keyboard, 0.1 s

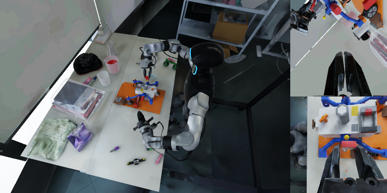R 12 749 622, -3 78 -62, -96 15 24, 19. L -34 754 368, -32 9 94, -65 70 -28, 0. Camera 902, 0 85 53, 100 0 0

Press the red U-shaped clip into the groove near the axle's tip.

R> x19
